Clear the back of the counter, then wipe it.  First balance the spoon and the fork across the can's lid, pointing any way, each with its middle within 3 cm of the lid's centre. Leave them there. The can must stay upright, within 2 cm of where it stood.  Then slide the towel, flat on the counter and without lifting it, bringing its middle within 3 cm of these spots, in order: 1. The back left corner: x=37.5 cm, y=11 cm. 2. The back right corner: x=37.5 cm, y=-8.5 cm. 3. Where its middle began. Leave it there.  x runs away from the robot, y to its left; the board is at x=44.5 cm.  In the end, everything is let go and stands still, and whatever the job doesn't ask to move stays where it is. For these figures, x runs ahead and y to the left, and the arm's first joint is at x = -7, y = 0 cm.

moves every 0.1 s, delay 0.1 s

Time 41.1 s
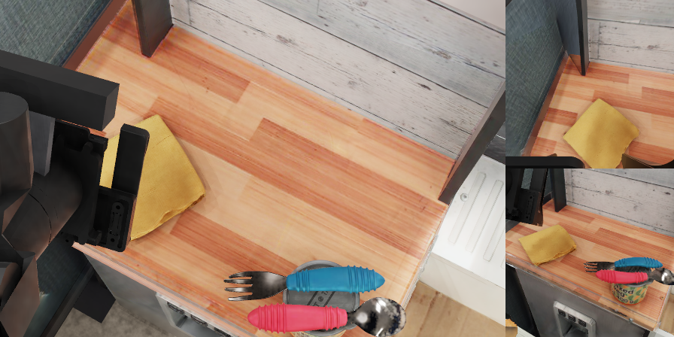C569 R469667308520564574596501473074

R503502495498503500500
R502501497
R502500499
hold
hold
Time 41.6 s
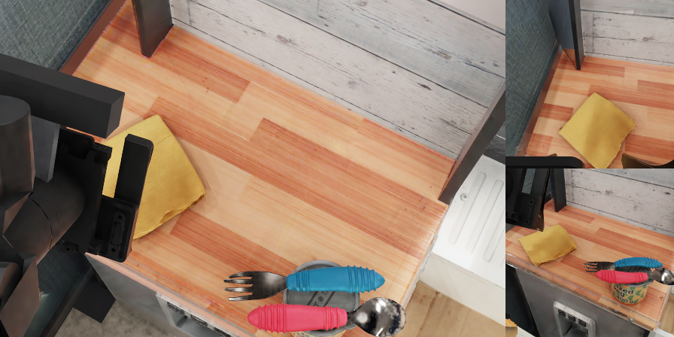C569 R469668307522566572596501470074

hold
hold
hold
hold
hold
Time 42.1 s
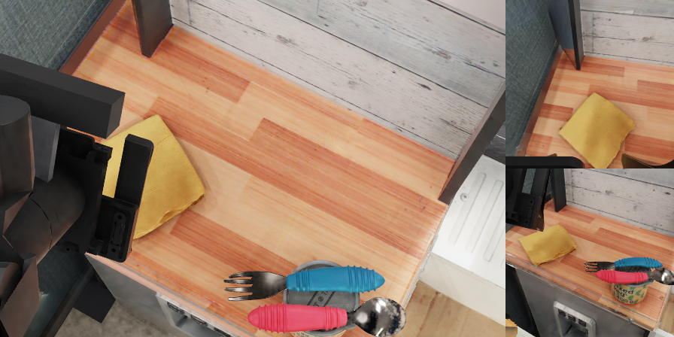C569 R469668307522566572595501470074

hold
hold
hold
hold
hold
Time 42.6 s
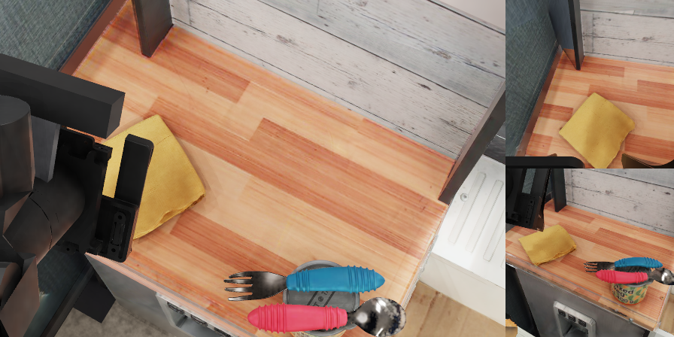C569 R469668307522566572595501470074

hold
hold
hold
hold
hold
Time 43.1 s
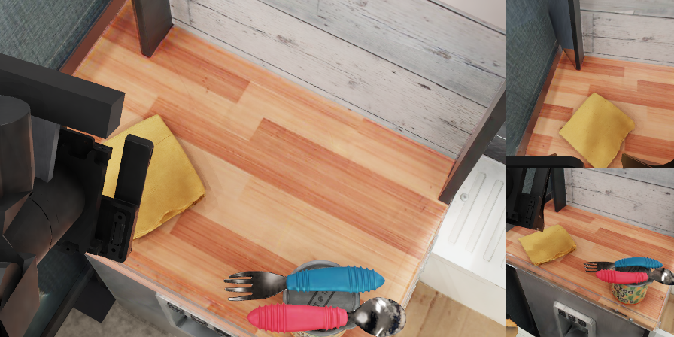C569 R469668307522566572595501470074

done
